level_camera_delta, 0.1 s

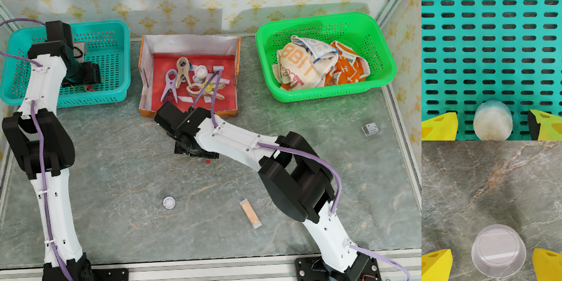R -41 840 339, 2 97 26, 99 1 -11, 65. L -395 835 565, -6 94 34, 99 1 15, 56. Camera 858, -1 92 39, 100 1 0

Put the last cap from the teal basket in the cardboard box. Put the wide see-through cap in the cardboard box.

R503510501499499498501 L500504498498499499501
